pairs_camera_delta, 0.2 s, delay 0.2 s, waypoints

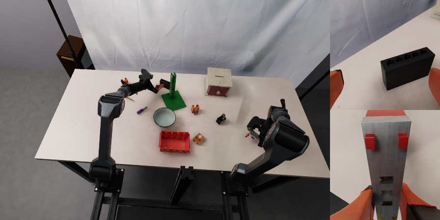R 504 160 934, 15 66 74, 65 -63 43, 28. L -55 -184 1159, 69 -32 65, 66 65 -38, 99. Camera 943, 2 -54 -84

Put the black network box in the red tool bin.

R: position x=+0 y=-1 z=+0 rotation rx=+0.1 ry=-0.2 rz=+0.2 grip=-28 | L: position x=+6 y=+4 z=+1 rotation rx=+0.4 ry=+2.6 rz=+2.1 grip=+1
